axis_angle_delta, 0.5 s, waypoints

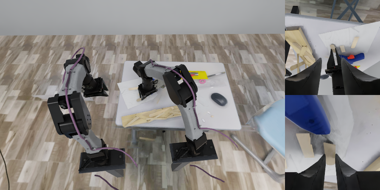R 337 0 19, -2 -2 -100, -94 -34 3, 16. L 310 200 150, 6 -15 -99, 100 5 5, 34. Camera -165 26 863, 52 -3 -85, -9 -100 -3

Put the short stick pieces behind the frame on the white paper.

right position: 0.1 0.0 0.3; rotation: 0.00 -1.00 0.05 0.7; gripper: 3.2
left position: 0.0 0.0 0.0; rotation: 0.65 -0.06 0.76 0.1; gripper: 3.4
